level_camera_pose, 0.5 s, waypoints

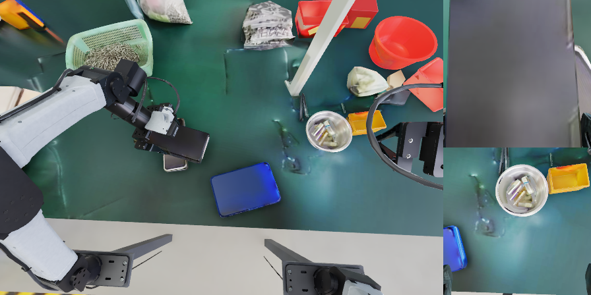R 302 311 113, -1 88 47, 100 1 0, 98. L -170 555 224, 50 85 -17, -32 0 -95, 98. Camera 619, -2 95 32, 100 2 0
R575578278499588547600501500098 L458639306550585483468500405098

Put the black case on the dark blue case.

L459633305550585483469499405083
